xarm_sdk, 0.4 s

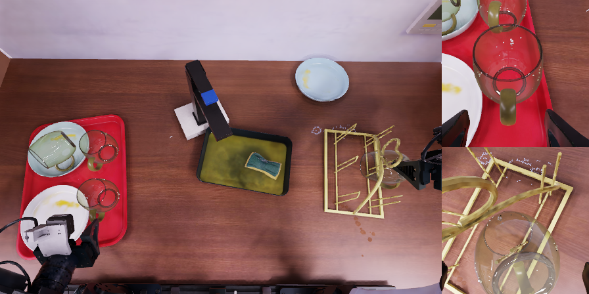R 331 -465 158, 47 32 -82, 34 -93 -16, 96. L 171 330 119, 79 7 -61, 8 -100 -1, 57. Camera 149 -1 707, 36 1 -93, 2 -100 0
right.set_servo_cartesian([330.9, -465.1, 158.2, -168.8, -33.2, 13.9])
right.set_gripper_position(849)
left.set_servo_cartesian([170.6, 329.6, 119.5, -179.3, -52.3, 4.0])
left.set_gripper_position(507)

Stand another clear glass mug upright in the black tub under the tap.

right.set_servo_cartesian([332.0, -470.7, 184.7, -171.0, -34.6, 15.7])
right.set_gripper_position(850)
left.set_servo_cartesian([170.6, 329.5, 119.6, -179.3, -52.3, 3.9])
left.set_gripper_position(500)
